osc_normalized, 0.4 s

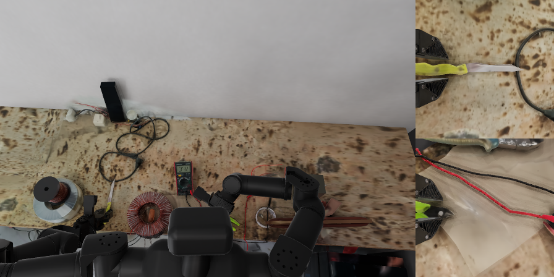R 251 -74 10, 0 0 -100, 87 -50 0, 26. L 232 454 12, 51 1 -86, 1 -100 0, 30. Camera -20 -27 1282, 46 2 -89, 6 -100 1

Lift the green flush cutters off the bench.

[0.009, 0.002, 0.208, 0.012, 0.013, -0.051, 1.00, 0.030, -0.038, 0.281, 0.011, -0.017, -0.015, 0.43]
